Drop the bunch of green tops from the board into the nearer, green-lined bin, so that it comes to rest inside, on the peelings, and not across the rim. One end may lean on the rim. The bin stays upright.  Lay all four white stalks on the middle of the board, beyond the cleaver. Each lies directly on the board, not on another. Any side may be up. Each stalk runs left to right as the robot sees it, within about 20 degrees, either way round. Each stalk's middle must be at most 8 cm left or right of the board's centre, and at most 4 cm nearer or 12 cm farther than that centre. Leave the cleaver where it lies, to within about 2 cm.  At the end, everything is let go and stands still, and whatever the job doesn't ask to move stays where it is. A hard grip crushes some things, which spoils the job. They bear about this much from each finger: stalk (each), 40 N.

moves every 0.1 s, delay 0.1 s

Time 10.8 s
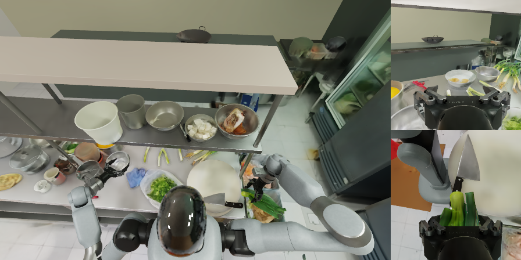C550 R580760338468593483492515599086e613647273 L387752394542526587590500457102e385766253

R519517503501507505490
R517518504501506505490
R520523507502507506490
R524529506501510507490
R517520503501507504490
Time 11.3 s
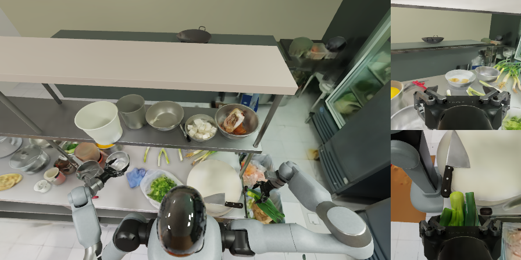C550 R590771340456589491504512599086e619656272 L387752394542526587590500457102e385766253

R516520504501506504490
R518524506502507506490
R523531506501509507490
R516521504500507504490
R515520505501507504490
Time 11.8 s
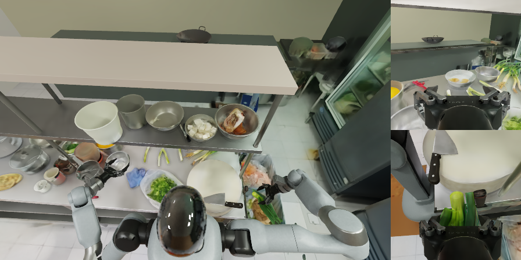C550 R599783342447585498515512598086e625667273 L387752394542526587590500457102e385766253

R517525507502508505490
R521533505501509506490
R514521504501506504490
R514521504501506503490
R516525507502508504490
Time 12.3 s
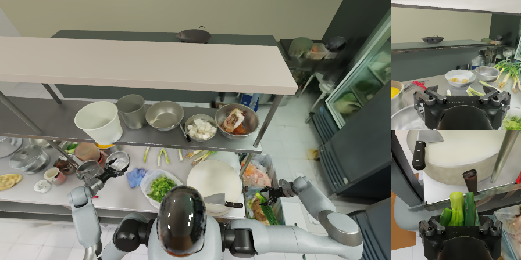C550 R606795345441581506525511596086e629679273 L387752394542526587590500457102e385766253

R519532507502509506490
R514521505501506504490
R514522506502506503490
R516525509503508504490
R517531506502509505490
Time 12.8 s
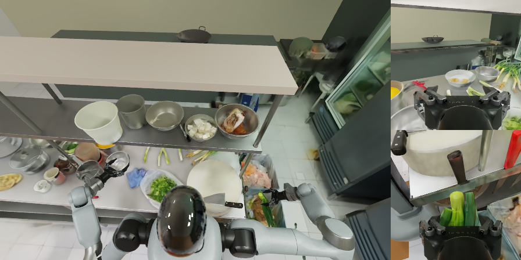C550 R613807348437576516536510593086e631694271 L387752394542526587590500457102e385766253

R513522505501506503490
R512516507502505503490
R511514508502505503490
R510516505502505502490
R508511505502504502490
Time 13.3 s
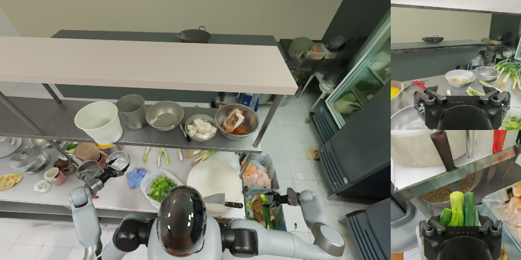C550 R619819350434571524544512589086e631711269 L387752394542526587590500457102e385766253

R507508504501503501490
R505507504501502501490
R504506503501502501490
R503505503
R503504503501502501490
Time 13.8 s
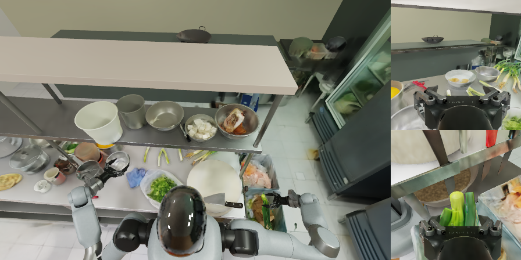C550 R621823351434570527548511587086e630718269 L387752394542526587590500457102e385766253

R503504503
R503505502
R502503502
R501501501501501500516
R501500501500501500516
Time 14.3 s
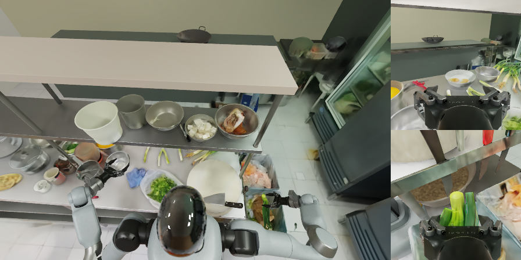C550 R622825352434569529549511586086e629721269 L387752394542526587590500457102e385766253

R500500500500500500514
R500500501500500500505
hold
hold
hold
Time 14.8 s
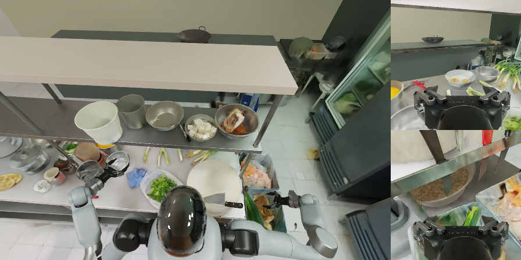C550 R622825352434569529550511586100e629721269 L387752394542526587590500457102e385766253

hold
hold
hold
hold
hold
R506488495498499497500 L504511510497499501485
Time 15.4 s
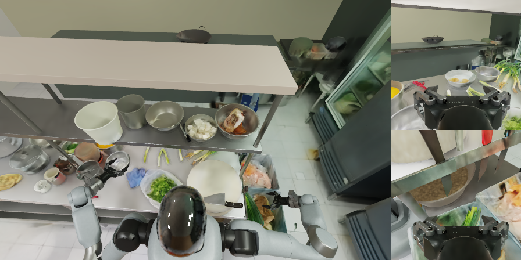C550 R622825352434569530550511586100e629720269 L387752394542526587590500457102e385766253

R512477491496498494500 L508521520494497502485
R510481493497499494500 L510516515496499501489
R506486494498499496500 L511516515496499501482e486489501
R504486490497498496500 L511522521494498502484e481486505
R509481491496499494500 L515530522491498503489
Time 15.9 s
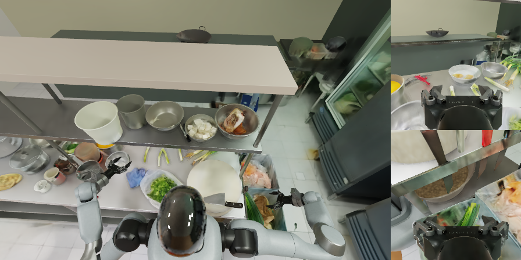C550 R626817349439575526549510586100e631708270 L388760403536533587592499462079e381764256

R505488493497499496500 L510518513495499501500
R504490492497499496500 L510516514496498502484e487491508
R505487491497500496500 L509524521493496503485e479483511
R509481490497500494500 L514531522490496503489
R505490492498499496500 L509519513494498501500
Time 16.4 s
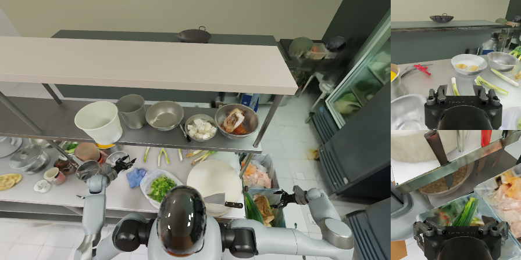C550 R631809347446581523550510586100e631692272 L392771413529544585595499468059e373758261

R504490491498500496500 L509520512495497503490
R505487490498502495500 L509526520493493504491e474471520
R509482489497501493500 L514528521492493505493e472468529
R507482490498501494500 L512528521494493505500
R507482491499502494500 L512530521496494505500
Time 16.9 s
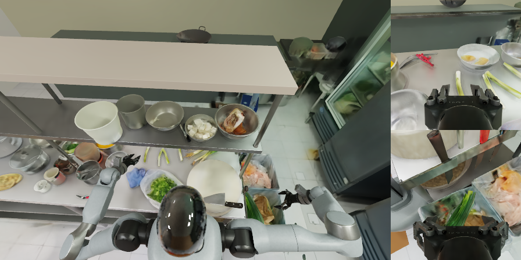C550 R634801343454586521553507585100e628676275 L395782423517554582598501479049e362747271

R507483490499502495500 L512529520497494504500e500502529
R504488493499501497500 L509520512497496502500e496494521
R503491494500501497500 L506516510498497503500
R503491495500501497500 L504514512499497503500
R504490494499501497500 L507517509499498502500e499498516
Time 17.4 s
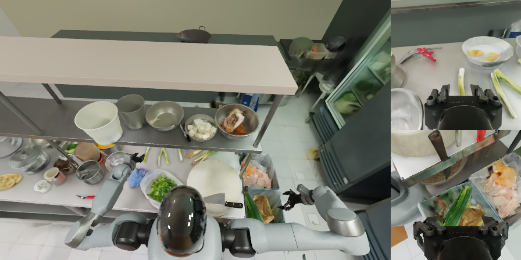C550 R638794340462590522556503583100e624664275 L399793432505558581599507488048e361748283

R503492496 L505514507499498502500e495491515
R502494496500501499500 L503511506499498502500
R502496497 L503509505
R501496498500500499500 L503508504499499501500e495490511
R501496498e496492502 L502508503e492484512
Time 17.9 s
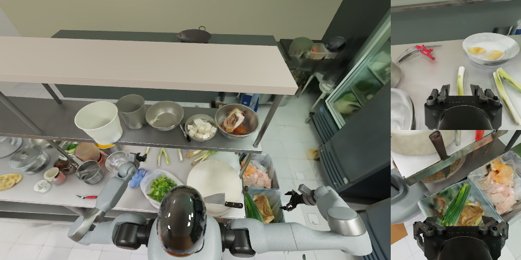C550 R639791339464591522557502582100e622660275 L400797436502559581599509491048e361748288

R501496498500501498500 L501506503499499502500
R502498497 L501508502
R500498496 L504507502e496490509
R501498497 L502506501499499501500e492483510
R500498498 L499504500
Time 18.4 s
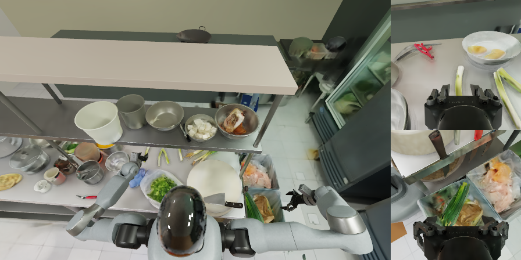C550 R640790338466591523557501582100e620658275 L401799437500559580599510493048e359743292

L501503499
L500503499
L500502499
L500502499
hold
hold
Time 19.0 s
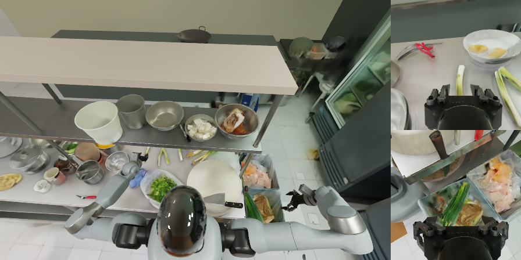C550 R640789338466591523557501582100e620657275 L401800437499560580599511493048e358741294

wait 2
L500507509500502500500
L501513519500505500500
L500519520500503500500
L498521517500501500500e505502517
L501521512e503498515
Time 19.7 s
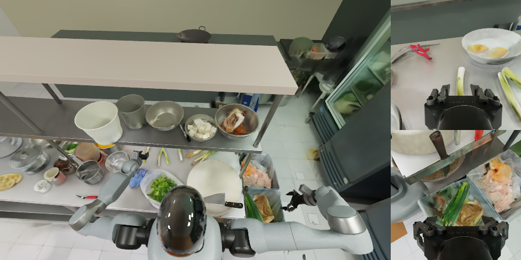C550 R640789338466591523557501582100e620657275 L401804444502559581599511489048e360743298

L498518509
L499512506
L502509503
L502504502499500500460
L502502500499501500460e499496503
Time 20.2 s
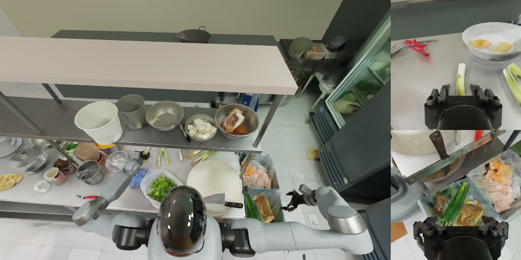C550 R640789338466591523557501582100e620657275 L401811447502560580599511489043e361744302

L502501500500501500471e498495502
L500501500500500500483
L501501500500500500483
L501501499500500500483
L501490498
L502480497
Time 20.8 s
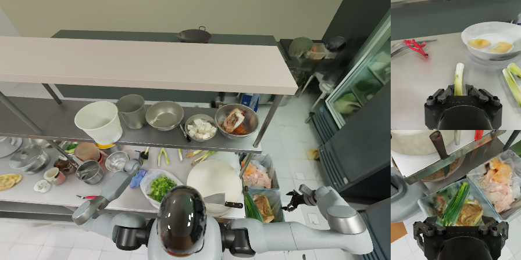C550 R640789338466591523557501582100e620657275 L401811447502560580599511488025e361742303

L503466496
L504456497
L503469500e491483500
L503486502e495489502
L500498500
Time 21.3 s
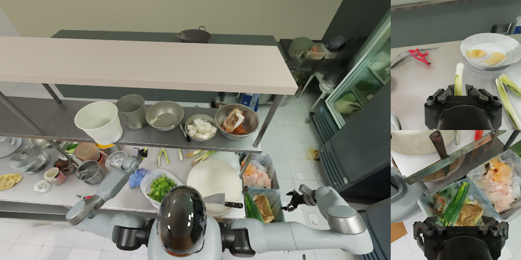C550 R640789338466591523557501582100e620657275 L402798446502560580599511489025e358737302

hold
hold
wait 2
L514497493500504499490
L528496486501508499490
L522498489501506499490
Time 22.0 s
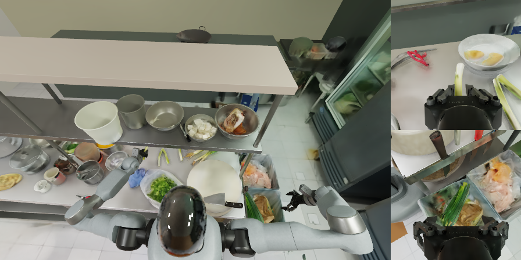C550 R640789338466591523557501582100e620657275 L406797444505559580598511485025e357735302

L523500487500507499490
L527497485500509499490e494487499
L534497482500510499490e495487500
L535496483501510499490
L535494484501510499490
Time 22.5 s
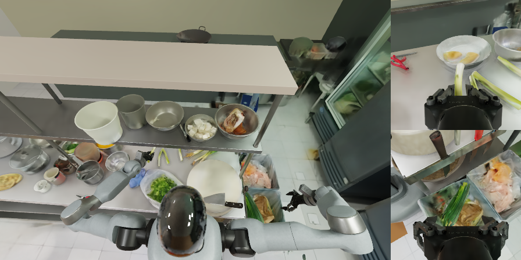C550 R640789338466591523557501582100e620657275 L420796437518558579595509471025e355731301

L534495483500510499490
L521497489500506499490
L521496490501507499490
L527495487501509500490
L534495484500510500490
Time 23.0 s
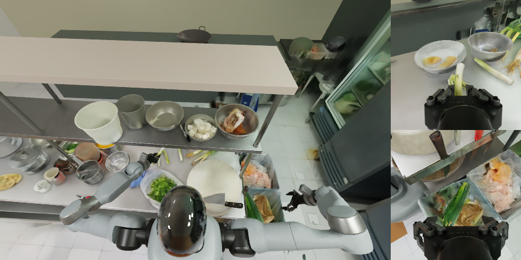C550 R640789338466591523557501582100e620657275 L434793431531557576590509458025e354729301

L522496491500506499490
L523496491500507499490e500497505
L529496488501509499490e501497507
L534493485501511499490
L522496490500507500490
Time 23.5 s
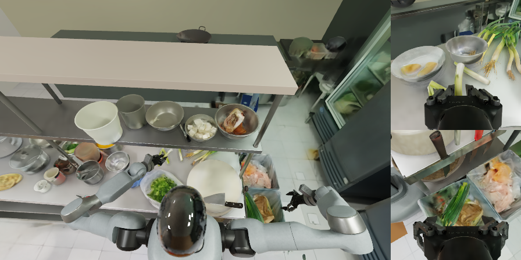C550 R640789338466591523557501582100e620657275 L449791425542556571583508444025e355729303

L522495492501507500490
L529495489501509500490
L536494486501511499490
L523495491500507499490
L522496492500507500490
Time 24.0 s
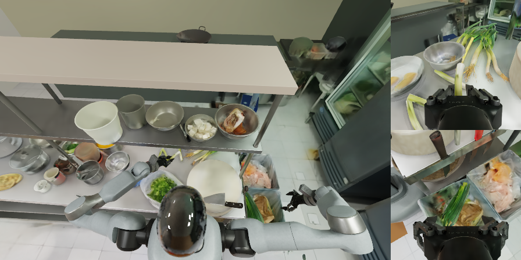C550 R640789338466591523557501582100e620657275 L462788419553555565574509433025e356731306

L529494489501509500490
L536493487501511499490e507503515
L522496492501507500490e503497511
L521495494501507500490
L529494491501510500490
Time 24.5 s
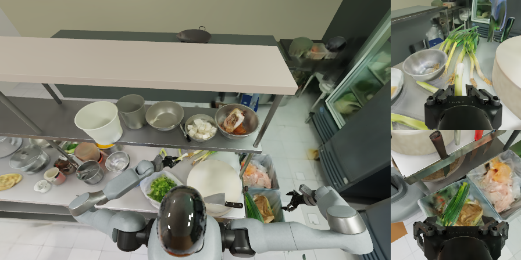C550 R640789338466591523557501582100e620657275 L475786414562554557563510423025e358733311

L535492489501511500490
L520496494501506500490
L520496495501507500490
L528495492501510501490e510500519
L535491491502512500490e513500524
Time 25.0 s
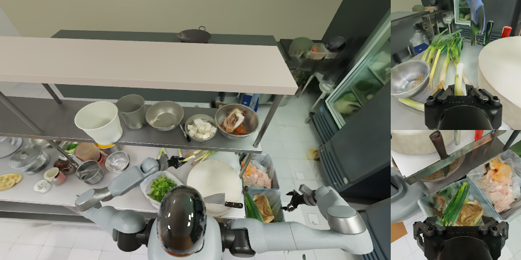C550 R640789338466591523557501582100e620657275 L489783410570553548550512414025e362735318

L520495495501507500490
L520497495501506500490
L528496492501510501490
L536493490501512500490
L520495497501506500490
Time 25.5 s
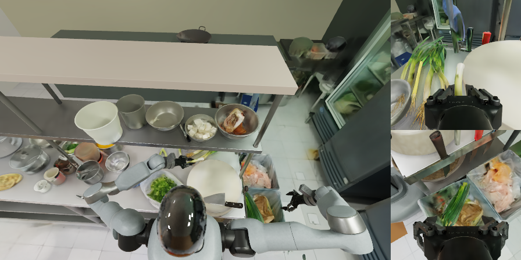C550 R640789338466591523557501582100e620657275 L504779405577552536533514407025e368736327

L519497495501506501490e509493517
L527496491501510501490e515492523
L536493489501512500490
L520498496501507500490
L520498495501507501490
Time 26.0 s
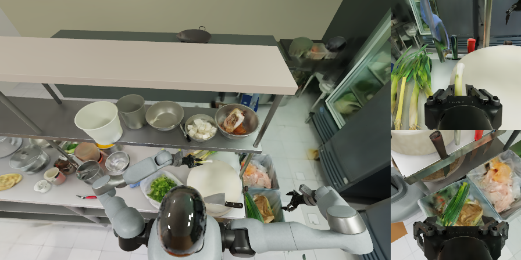C550 R640789338466591523557501582100e620657275 L517776400582552524518516403025e376735337

L526499492501509503490
L536495487501511502490
L520498494500506501490e515490517
L517508494500505503490e515490516
L521516491500507506490
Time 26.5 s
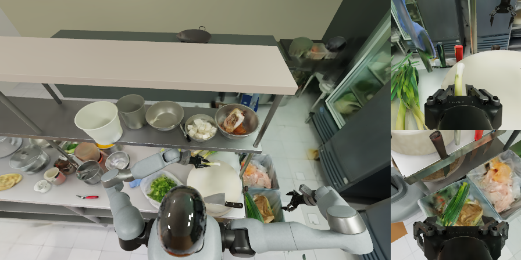C550 R640789338466591523557501582100e620657275 L529775395583554513504518402025e385733346

L522514488500507505490
L511515496500503503490
L504520500
L502515499499501501514
L501508498499501500513e501497502
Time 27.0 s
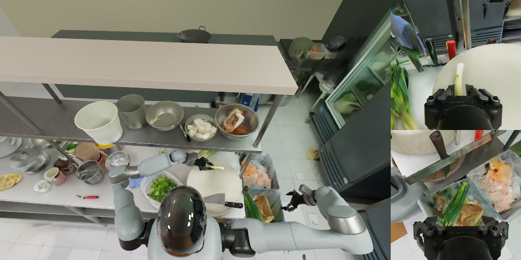C550 R640789338466591523557501582100e620657275 L536783392580559507496518402026e391732352

L501501501500500500511e500495502
hold
hold
hold
hold
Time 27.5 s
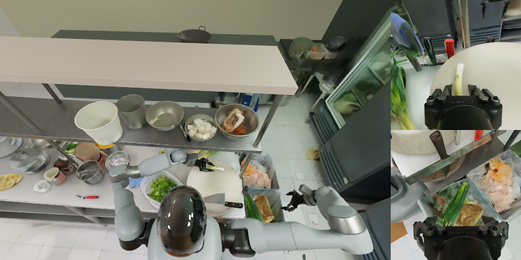C550 R640789338466591523557501582100e620657275 L536784392580559506495518402037e391731352

L498491500
L496482500
L492472500
L488465502
L493474503
L500486502e496491501
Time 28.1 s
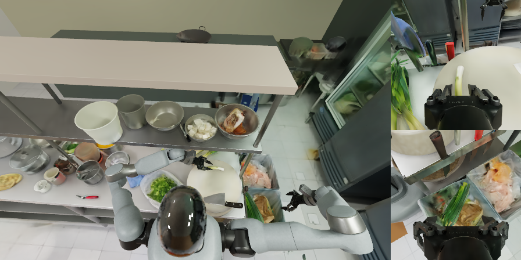C550 R640789338466591523557501582100e620657275 L532776392580560506495517402037e389728352

L502495499e499494501
hold
hold
hold
hold
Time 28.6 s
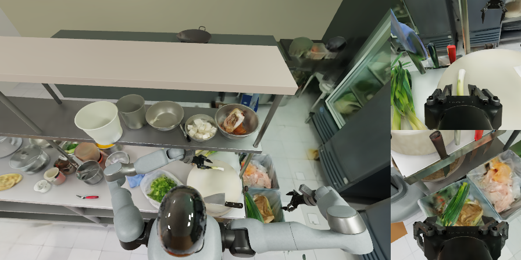C550 R640789338466591523557501582100e620657275 L532774392580559507495517402037e387726351

hold
L486502505499496500500
L471505509498491500500
L475505508499493500500
L479499506499493499500
L474498510499491499500e479492485
L466503513499489500500e475490482
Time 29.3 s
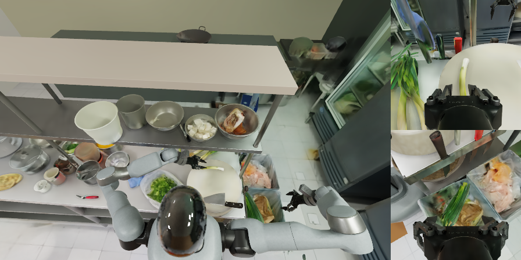C550 R640789338466591523557501582100e620657275 L520776395579560515508515401037e379726345

L478503506499494501500
L479505503498494500505
L472507507498491500505
L465508511498488501500
L479500508500492500500
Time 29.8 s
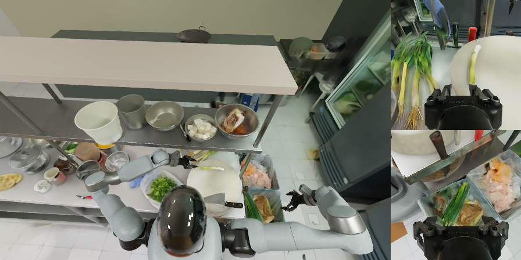C550 R640789338466591523557501582100e620657275 L505780400575561526524512404041e369723336

L479499508500492499500e487490487
L473501510499489499500e484488484
L464508511499488501500
L480506504499493501500
L479507504499492501500
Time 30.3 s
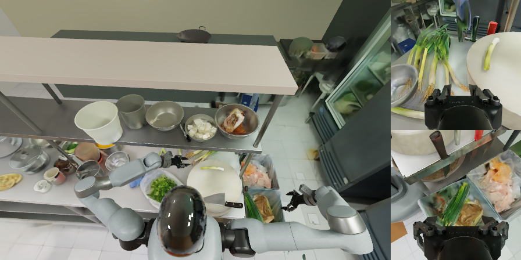C550 R640789338466591523557501582100e620657275 L491782405569562538541511409041e362719327

L473506507499488500500
L469507509499487501500
L472504511500486501505
L470505512501483502505
L480503507501489501500
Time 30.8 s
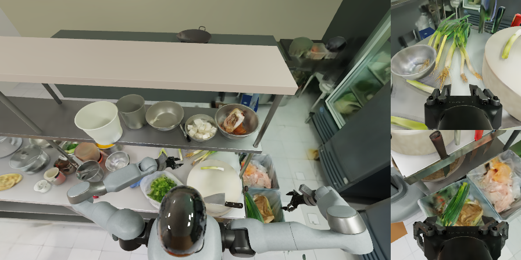C550 R640789338466591523557501582100e620657275 L476787410557564552561510421044e358718320

L483502506501489501500e496494495
L474504512501483501500e497495496
L469511507500482501500
L469512505500481501500
L468512505500481501500
